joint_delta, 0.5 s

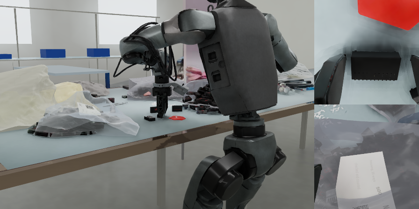R joints -9 -47 -48 -39 7 81 76, 243 -272 184, 73 33 -60, 40 -92 -2, 82. L joints -78 47 -86 -17 12 32 -73, 226 68 13, -4 0 -100, -67 74 3, 52. Camera -640 752 242, 78 -60 -18, -61 -79 0

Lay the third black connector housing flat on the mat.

L499497500504507500502501
